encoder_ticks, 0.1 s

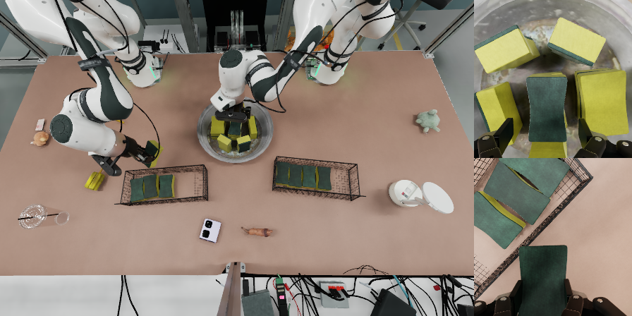R joints 1 14 12 -116 11 124 48, 532 -360 159, -16 16 -97, -66 -75 -2, 51. L joints -37 26 -22 -109 16 133 -59, 348 4 121, 0 0 -100, -14 -99 0, 78. Camera 829 25 931, -34 -1 -94, 0 100 -1
2064,2212,2181,728,2172,3455,2592,51,1624,2342,1797,810,2228,3562,1372,78

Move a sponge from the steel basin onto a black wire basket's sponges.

2160,2275,2183,776,1941,3590,2588,11,1626,2336,1795,805,2227,3559,1374,77
